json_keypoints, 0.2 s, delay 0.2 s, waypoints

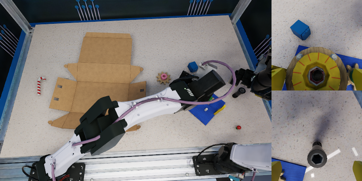R 267 -442 90, 21 -14 -97, -55 -84 0, 87. L 304 -253 93, 62 -44 -64, -58 -81 -1, 82. Camera -1 6 696, 42 -1 -91, -5 -100 -1
{"right": {"points": [241.5, -425.3, 206.0, 296.2, -397.2, 89.9, 237.4, -486.9, 90.0]}, "left": {"points": [228.7, -199.9, 170.2, 273.7, -294.4, 92.4, 333.5, -211.3, 93.4]}}

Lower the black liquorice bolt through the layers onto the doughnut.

{"right": {"points": [242.9, -426.5, 190.5, 291.3, -407.4, 74.2, 244.1, -478.5, 74.2]}, "left": {"points": [229.7, -198.3, 167.6, 274.3, -293.1, 89.6, 334.8, -209.8, 90.9]}}
